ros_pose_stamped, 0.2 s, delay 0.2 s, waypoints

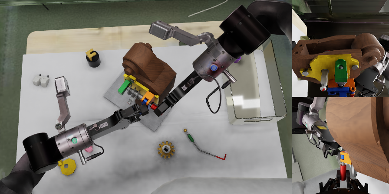R 320 23 262, -39 62 -69, 55 -44 -71, 11. L 326 67 234, 39 -92 1, 0 1 100, 15. Camera 112 64 964, 32 -1 -95, -3 -100 0
right_pose: {position: {x: 0.3199, y: 0.0227, z: 0.2616}, orientation: {x: -0.846, y: -0.357, z: 0.064, w: 0.391}}
right_gripper: {position: 0.0114}
left_pose: {position: {x: 0.3256, y: 0.0668, z: 0.2343}, orientation: {x: 0.689, y: 0.142, z: 0.142, w: 0.697}}
left_gripper: {position: 0.0148}

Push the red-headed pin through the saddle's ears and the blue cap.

right_pose: {position: {x: 0.3229, y: 0.0251, z: 0.2614}, orientation: {x: -0.846, y: -0.358, z: 0.064, w: 0.390}}
right_gripper: {position: 0.0000}
left_pose: {position: {x: 0.3256, y: 0.0668, z: 0.2341}, orientation: {x: 0.691, y: 0.135, z: 0.142, w: 0.696}}
left_gripper: {position: 0.0000}
